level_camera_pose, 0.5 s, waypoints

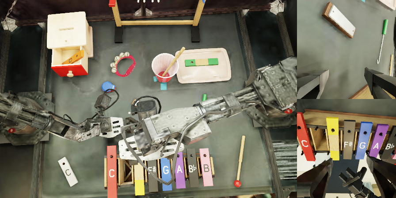R -3 623 22, -2 99 -17, 99 4 14, 60. L -64 807 133, 72 67 21, 68 -73 0, 59. Camera 854, -1 96 28, 100 1 0
R499656255498599483599504514060 L484702283572567521568427500059

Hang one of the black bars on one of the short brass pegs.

R501655250500597474600501506060
